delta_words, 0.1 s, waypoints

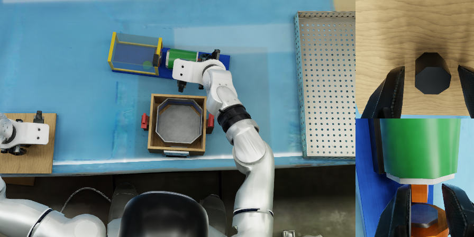R 65 907 371, -14 79 60, 12 -59 80, 26. L -383 926 163, -1 100 -1, 1 -1 -100, 44. Camera 955, 0 97 24, 100 0 0

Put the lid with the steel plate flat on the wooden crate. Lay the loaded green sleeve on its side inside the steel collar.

R left 1 down 4 near 3 tipaway 0 open 1 L right 1 down 1 tipaway 0 close 1
